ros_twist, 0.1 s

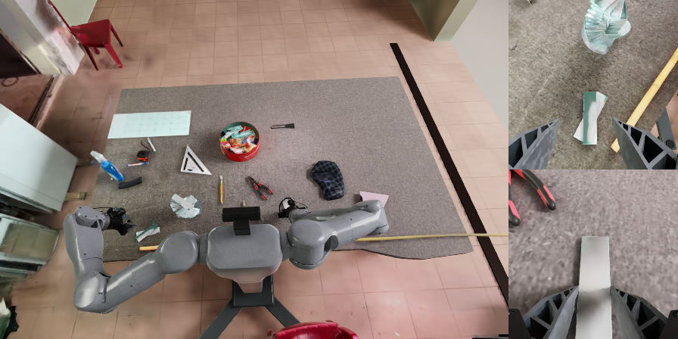R 304 -215 13, 56 10 -82, 18 -98 0, 30. L 213 534 181, 28 -32 -90, -77 -63 -1, 50. Camera -194 -40 1360, 49 0 -87, -5 -100 -2

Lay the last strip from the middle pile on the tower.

right_twist: {linear: {x: -0.001, y: 0.001, z: 0.070}, angular: {x: 0.00, y: 0.00, z: 0.00}}
right_gripper: {position: 0.000}
left_twist: {linear: {x: 0.000, y: 0.000, z: 0.000}, angular: {x: 0.00, y: 0.00, z: 0.00}}
left_gripper: {position: 0.050}
